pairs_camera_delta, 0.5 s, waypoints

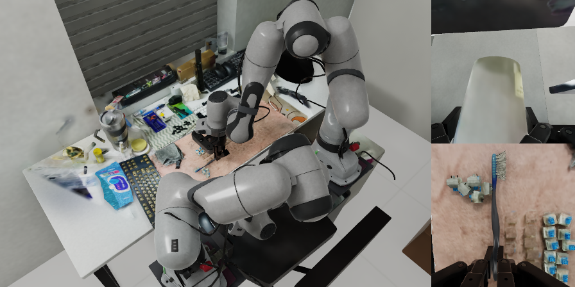R 7 59 1450, -1 65 76, -63 -59 50, 9. L 14 235 1436, -48 -20 85, -82 43 -37, 80. Camera 1176, 0 -64 -77

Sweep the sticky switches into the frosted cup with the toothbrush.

R: position x=+17 y=+20 z=-15 rotation rx=+0.2 ry=+0.4 rz=+0.9 grip=-9 | L: position x=+0 y=+0 z=+0 rotation rx=+0.2 ry=+0.0 rz=-0.1 grip=-41
